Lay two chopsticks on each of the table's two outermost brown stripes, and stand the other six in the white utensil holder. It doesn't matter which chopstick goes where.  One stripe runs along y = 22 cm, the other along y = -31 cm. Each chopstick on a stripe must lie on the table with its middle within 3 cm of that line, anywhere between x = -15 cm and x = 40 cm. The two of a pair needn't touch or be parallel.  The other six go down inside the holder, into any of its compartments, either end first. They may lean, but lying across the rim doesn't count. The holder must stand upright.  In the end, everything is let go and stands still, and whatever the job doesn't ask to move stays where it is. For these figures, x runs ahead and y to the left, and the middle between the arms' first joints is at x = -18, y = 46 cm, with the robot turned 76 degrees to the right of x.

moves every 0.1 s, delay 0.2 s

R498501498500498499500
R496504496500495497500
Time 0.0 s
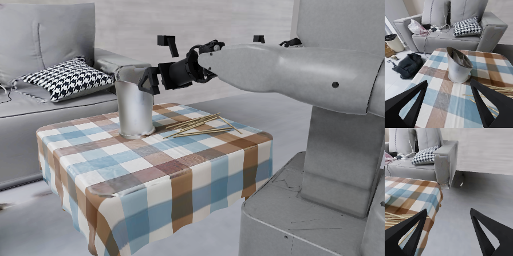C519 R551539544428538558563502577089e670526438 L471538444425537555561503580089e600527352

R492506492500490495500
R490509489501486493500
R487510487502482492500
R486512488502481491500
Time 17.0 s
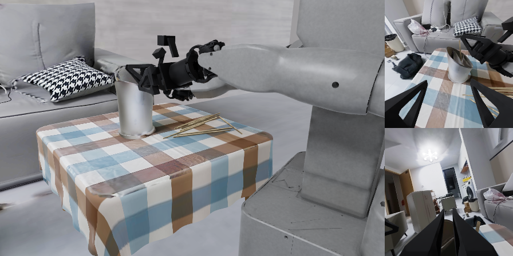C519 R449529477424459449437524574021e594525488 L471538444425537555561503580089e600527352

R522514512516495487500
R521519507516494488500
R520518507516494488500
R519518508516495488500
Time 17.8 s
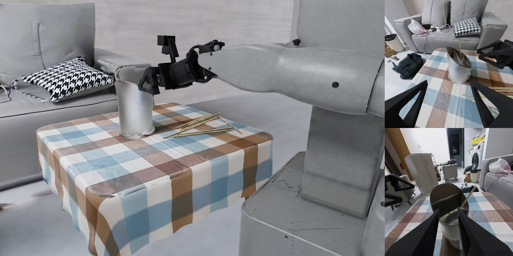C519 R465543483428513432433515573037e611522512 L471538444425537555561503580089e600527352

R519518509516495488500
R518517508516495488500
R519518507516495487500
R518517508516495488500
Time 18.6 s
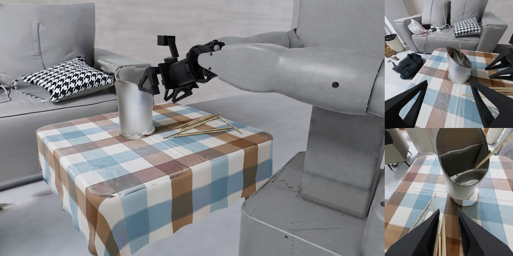C519 R480560487451564441427508568037e614514527 L471538444425537555561503580089e600527352

R515517508514496489500
R508509508509498494500
R504509505505499497500
R504513504503499497500
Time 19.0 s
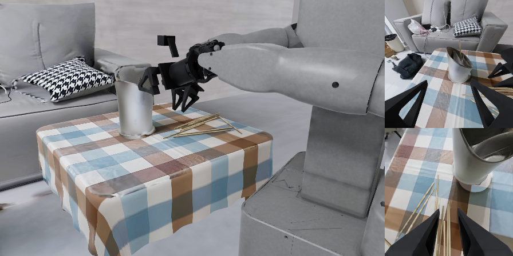C519 R487568487466581452424506564037e612510531 L471538444425537555561503580089e600527352

R505515503504499496500
R504513503503499497500
R502508501502499498500
R501507501
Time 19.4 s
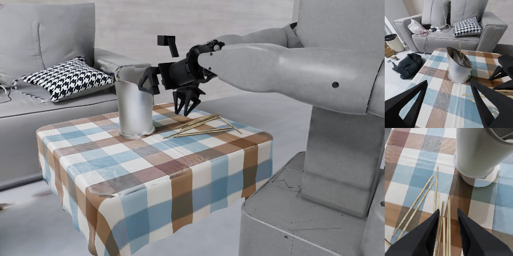C519 R489573489470584456423506564037e611509531 L471538444425537555561503580089e600527352

R500507501
R500508500
R500508499
R501507498
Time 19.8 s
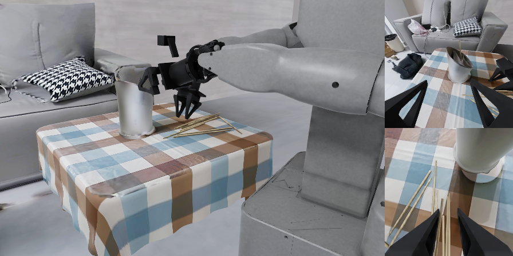C519 R490576490471586457423506564037e611509531 L471538444425537555561503580089e600527352

R501504499
R500503499
R501502499
R501502498
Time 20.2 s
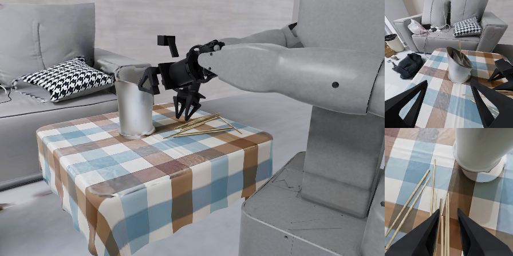C519 R489577490471586457423506564037e610509531 L471538444425537555561503580089e600527352

R501502498
R501502499
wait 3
R502502499501500499482
R503503499501501499482
R502505499500501500490
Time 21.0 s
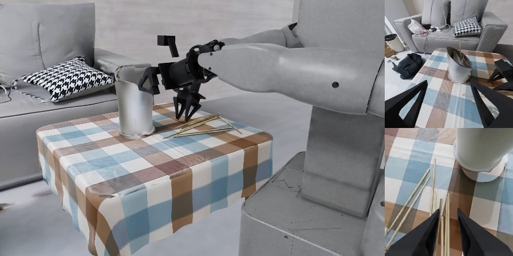C519 R490578490472586457423506563034e610510531 L471538444425537555561503580089e600527352

R501508500
R500510500
R499510501
R499508500
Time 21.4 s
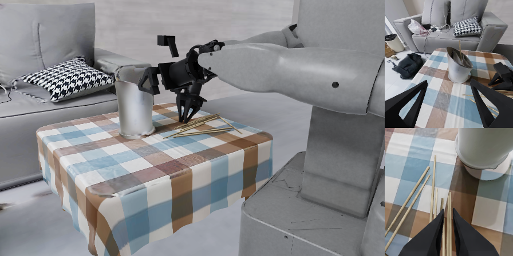C519 R491580490472586458423506564018e611510530 L471538444425537555561503580089e600527352

R500507500
R500504499500500500482
R500502500500500500482
R500503501501500500492
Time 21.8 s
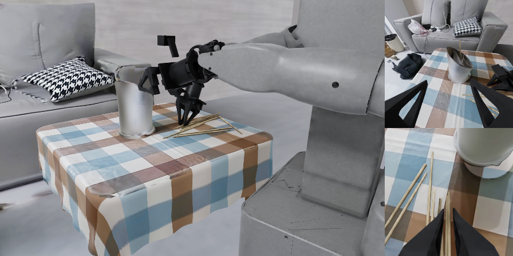C519 R490583490472586457423507564013e610511529 L471538444425537555561503580089e600527352

R500502501501500500494
R501502502500500500494
R501503501500500500494
R501496501
R501489501
R500479502
R499470501
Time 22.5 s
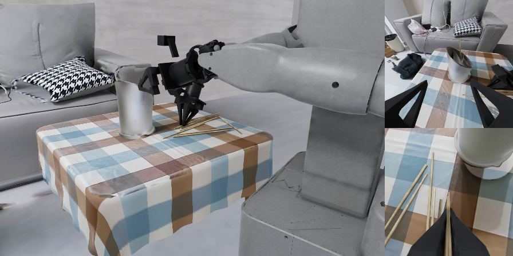C519 R490582489472586457423507564007e610511529 L471538444425537555561503580089e600527352

R499472503
R497476507
R497485506
R499493503
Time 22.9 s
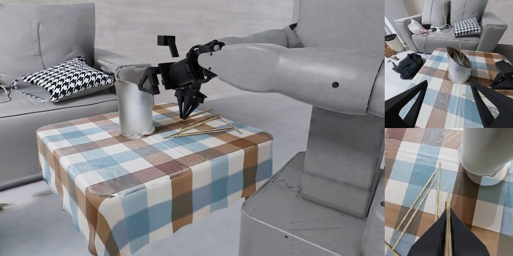C519 R490575487472586457423506563007e611510531 L471538444425537555561503580089e600527352

R499496501
R499496502
R499497502
R499498502
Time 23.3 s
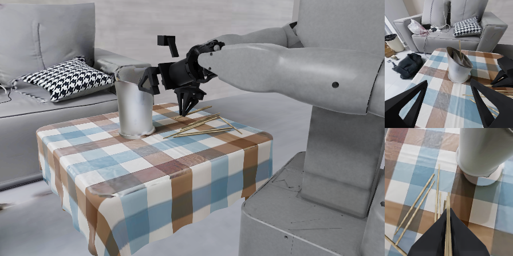C519 R490573488472586457423506563007e611509532 L471538444425537555561503580089e600527352

R499498501
R500499500
hold
hold
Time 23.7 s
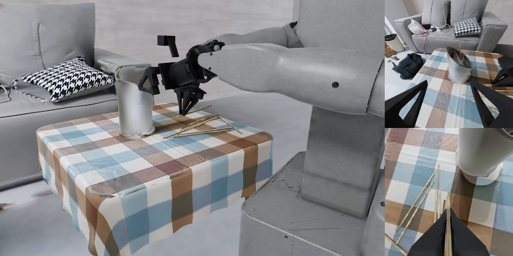C519 R490572488472586457423506563007e611509532 L471538444425537555561503580089e600527352

hold
R497496500498501502494
R495491499496502503494
R490481496492503506494
R487477492489503509494
R485472489486504510494
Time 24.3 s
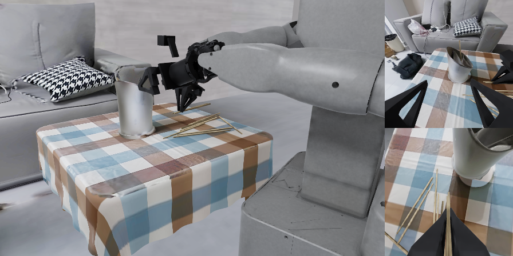C519 R487568489468583455424507565007e611509532 L471538444425537555561503580089e600527352

R483470489485505511494
R481468488484505512494
R482468488484504512494
R482468485484504512494
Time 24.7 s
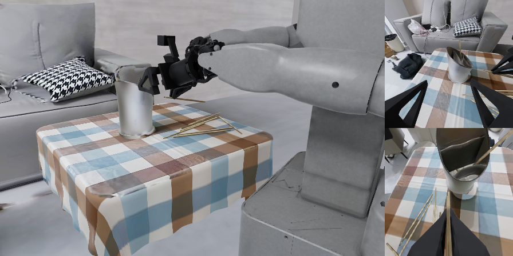C519 R481555489453568443428508569007e614512529 L471538444425537555561503580089e600527352

R481467484484505512494
R480467485484505512494
R480467485484504512494
R480467486484504512494
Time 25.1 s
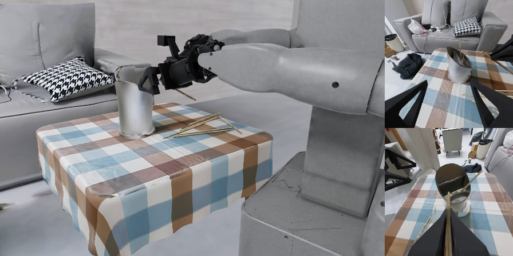C519 R473540486439545435432511572007e614516524 L471538444425537555561503580089e600527352

R479466487484505512494e491516468
R479467488484505511494e490516466
R480468485483505511494
R480467484483505512494
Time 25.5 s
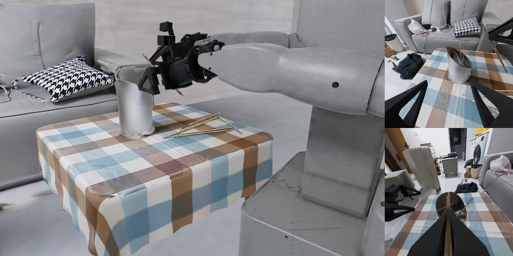C519 R464524484428519433434514574007e611520515 L471538444425537555561503580089e600527352

R479466486483505512494
R478470488483505512494
R478474487484505512494
R480490486485504510494
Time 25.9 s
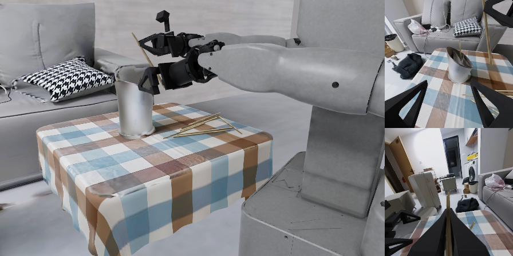C519 R456510480423491437436520574007e606525503 L471538444425537555561503580089e600527352

R482504486487504509494
R488524490491503505494
R494536492494502502494
R498527495
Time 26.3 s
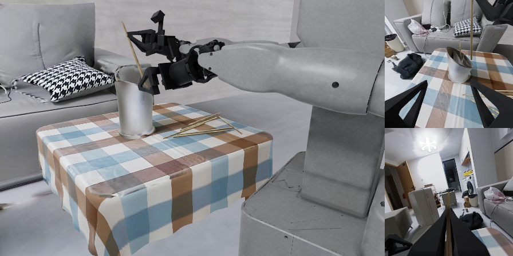C519 R449506477422469445438524574007e599526492 L471538444425537555561503580089e600527352

R500528498
R502534500
R501532498
R500531499
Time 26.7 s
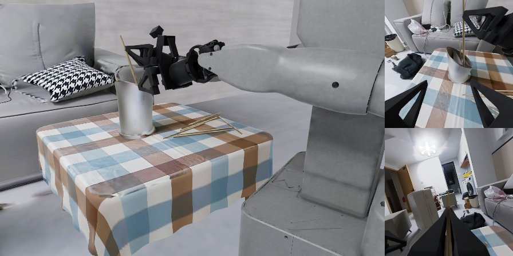C519 R448516476422466447438526574007e597527487 L471538444425537555561503580089e600527352

R501524498
R500520496
R500517496
R500514496
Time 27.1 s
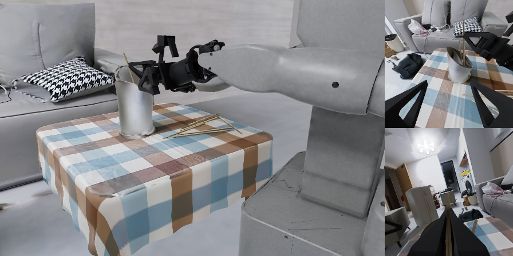C519 R449528478421467448439527575007e596526486 L471538444425537555561503580089e600527352

R500510497e497498505
R499508497e497497506
R499508499
R500508502
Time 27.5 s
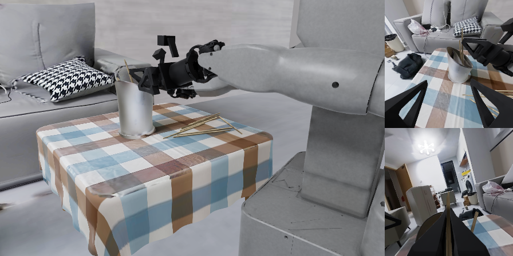C519 R449533476422466447438528574007e596526486 L471538444425537555561503580089e600527352

R500508499
R500507499
R500504499500500501514
R500501499500500501514
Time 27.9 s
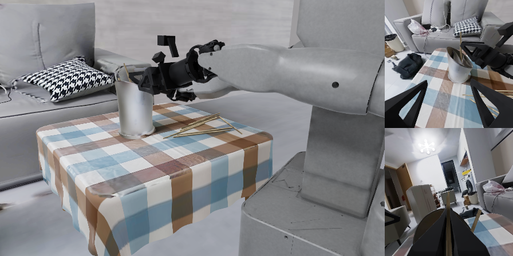C519 R449536476422466447438527574007e595526486 L471538444425537555561503580089e600527352

R499499499500500500512
hold
hold
hold
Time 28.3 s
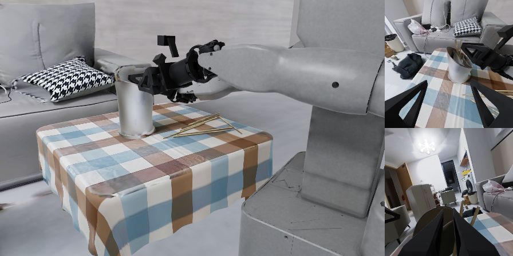C519 R449537476422466447438527574019e594526487 L471538444425537555561503580089e600527352

hold
hold
hold
hold
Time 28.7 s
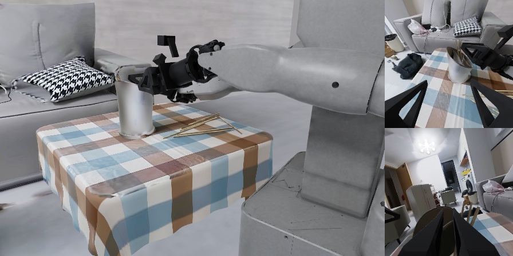C519 R449537476422466447438527574019e595526487 L471538444425537555561503580089e600527352

hold
R503501501502499499500
R507503503504498497500
R513501509508497494500
R519501516512497491500
R525506520515496489522
R527509519515496488522
R528516510516495488513
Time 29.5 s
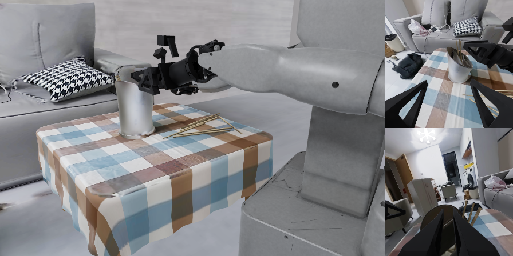C519 R453535478422479441437524574023e600526494 L471538444425537555561503580089e600527352

R527518504516494488500
R527522501515494488500
R525521501515495489500
R524520500516495489500
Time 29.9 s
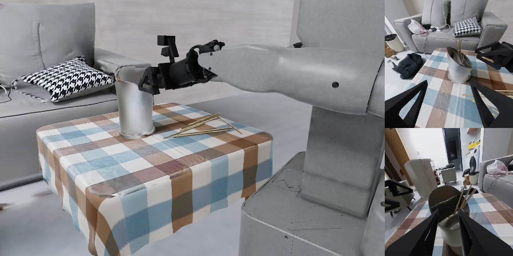C519 R463543482425507434436519574040e611525506 L471538444425537555561503580089e600527352

R525521500516495488500
R525520501515495488500
R525520503515495488500
R525521504516495488500
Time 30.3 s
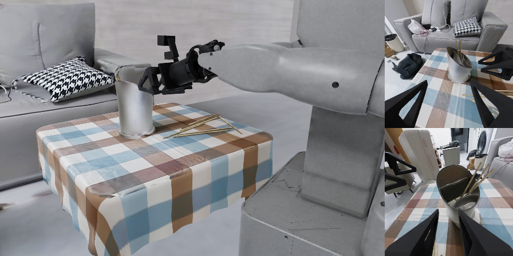C519 R472551479434532432433515572040e616522514 L471538444425537555561503580089e600527352

R524520502516495489500
R523519501515495489500e504493512
R524520501515495489500e503493511
R524522499515495489500
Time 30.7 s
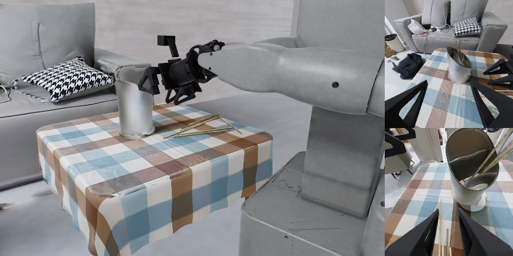C519 R482560479446557438430511570040e619519521 L471538444425537555561503580089e600527352

R522521499513495490500
R512512502508497494500
R506511503505499496500
R506513502504499497500
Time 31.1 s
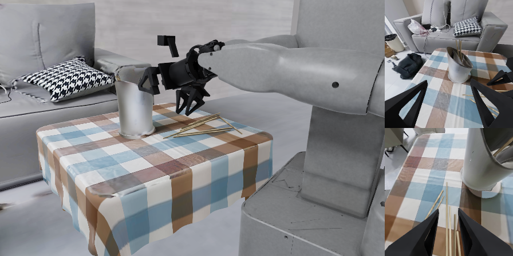C519 R491569478459574447426508567040e619517524 L471538444425537555561503580089e600527352

R506515500503499497500
R506514500503499497500
R504511501502499498500
R502508500
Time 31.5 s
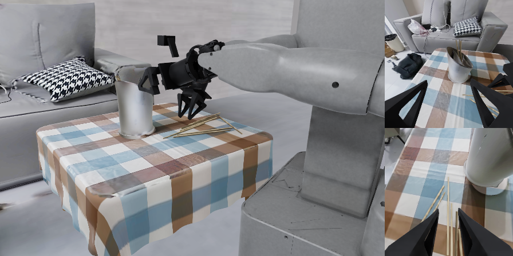C519 R492573478463578450426507566040e619516525 L471538444425537555561503580089e600527352

R501508500
R502509500
R502510499
R502509499501500499500
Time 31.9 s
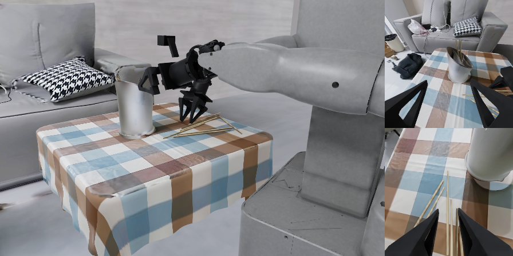C519 R494576480464580451426507567040e619516525 L471538444425537555561503580089e600527352

R502506499
R501502497
R500501497
R501501498
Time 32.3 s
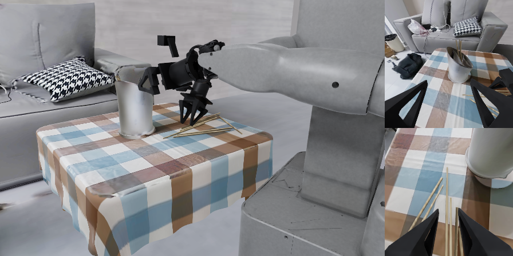C519 R494578480465580452426507567040e619516525 L471538444425537555561503580089e600527352

R501501498
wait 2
R501502499500500500483
R501503498500500500483
R501505499500500500490
R502507499
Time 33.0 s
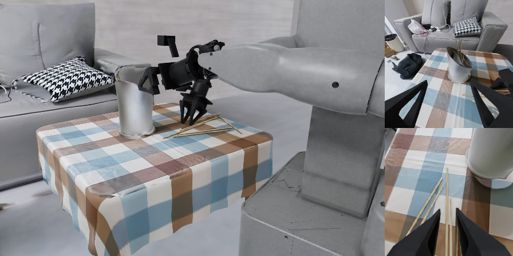C519 R494578480464580452426507567027e619516525 L471538444425537555561503580089e600527352

R501510500
R501511500
R501509499
R501507499
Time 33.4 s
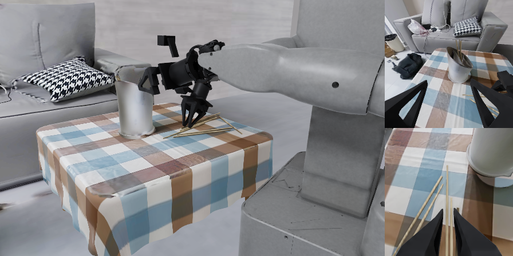C519 R494581480465581452426507567021e619517524 L471538444425537555561503580089e600527352

R500504499499500500479
R500502501500500500479
R500503502500501500490
R501503502500500500492
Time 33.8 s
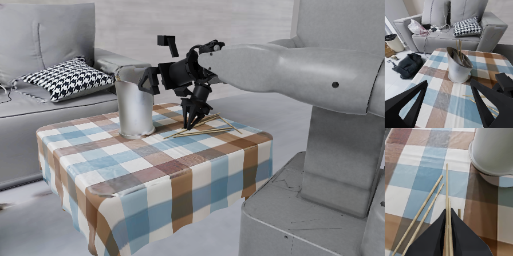C519 R494582479465580452426508566010e618517523 L471538444425537555561503580089e600527352

R500503502500500500493
R501503502501501500493
R501496502
R501489502
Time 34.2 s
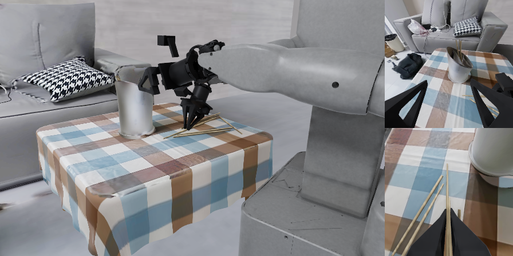C519 R494582479465580451425507566008e618517523 L471538444425537555561503580089e600527352

R501479500
R500470498
R499472502
R498477505
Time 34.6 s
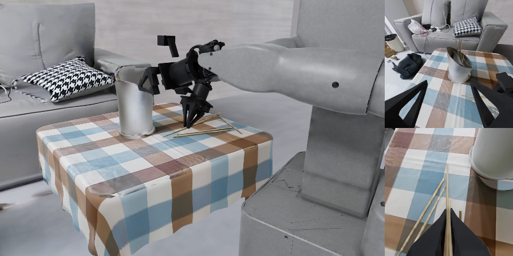C519 R494579477465580452426507567008e619517523 L471538444425537555561503580089e600527352

R498486504
R500493502
R500496500
R500497500
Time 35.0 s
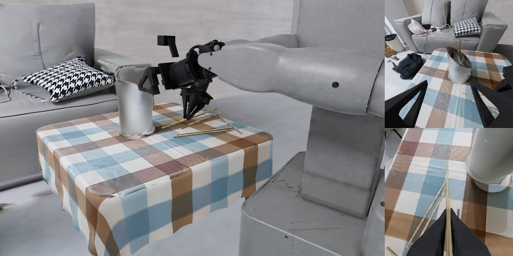C519 R494573478464580453426506567008e619516525 L471538444425537555561503580089e600527352

R500497501
R499497501
R499498501
hold
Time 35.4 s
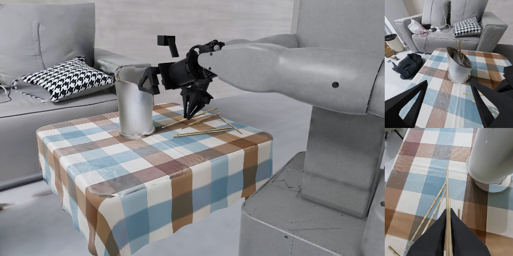C519 R494572478464580452426507566008e619516526 L471538444425537555561503580089e600527352

hold
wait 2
R507501495
R514501491499501500493
R525501486499502500493
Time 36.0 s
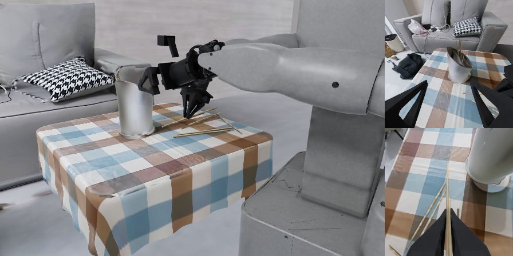C519 R494572478464580452426506567008e620516526 L471538444425537555561503580089e600527352

R535505481500503499492
R535506482500503498493
R534504480499503498493
R533502479499504499492
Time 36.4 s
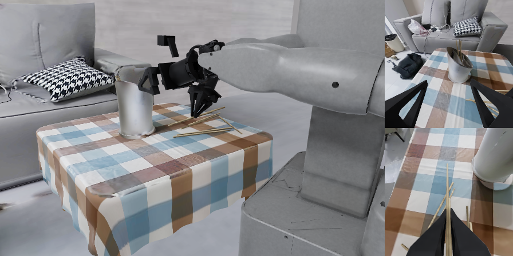C519 R502570474462580453428506569008e627517525 L471538444425537555561503580089e600527352

R532501479499503500493
R530506472499503499493
R526507468500504499493
R520505468499503499492
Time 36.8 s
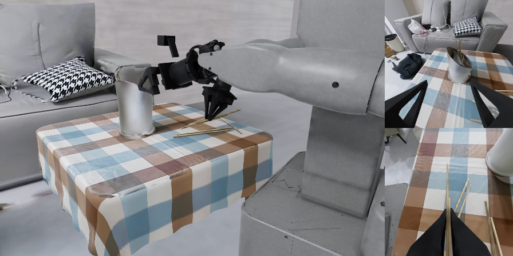C519 R513570466460580455431507572008e638519522 L471538444425537555561503580089e600527352

R517506464499502499492
R511506462500503500493
R509505461499503501492
R511508463498502500493
